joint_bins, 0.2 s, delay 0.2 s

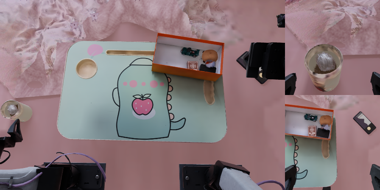R joints -14 74 91 -79 -5 -11, 275 -281 510, 49 -2 -87, -4 -100 1, 90. L joints 86 136 46 20 67 68, 179 534 147, 93 6 -36, 7 -100 2, 90. Camera 70 -5 920, 28 1 -96, 1 -100 -1

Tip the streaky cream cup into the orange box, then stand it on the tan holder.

128 128 128 128 128 128 255 127 130 128 131 127 126 255
